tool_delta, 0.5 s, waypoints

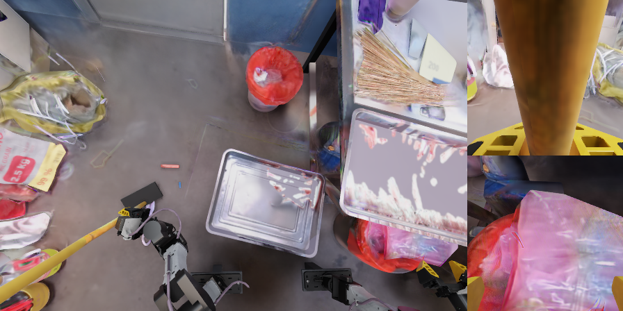R 716 757 -192, 1 54 84, 100 -1 -1, 94. L -370 840 -40, -96 11 27, 25 -14 96, 22. Camera 1170, 5 97 22, 100 -5 0

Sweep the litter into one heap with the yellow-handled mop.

R500500500 L482447458493492513478
